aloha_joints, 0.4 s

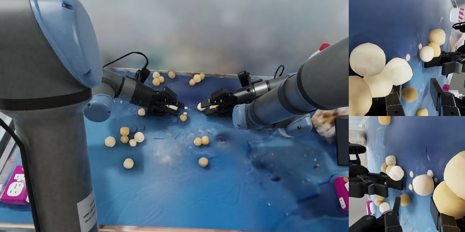R joints -84 -131 -112 -16 152 11, 563 -121 33, 0 89 -46, 1 -46 -89, 40. L joints -83 -126 -114 -42 28 12, 558 -23 30, 1 -89 -46, 1 -46 89, 39. Camera 4 3 711, 61 -2 -79, 3 -100 4
[-1.451, -2.198, -1.986, -0.726, 0.491, 0.207, 0.45, -1.469, -2.292, -1.954, -0.275, 2.654, 0.195, 0.45]

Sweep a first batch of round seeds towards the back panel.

[-1.461, -2.305, -1.759, -0.829, 0.490, 0.188, 0.45, -1.475, -2.389, -1.784, -0.207, 2.634, 0.355, 0.45]
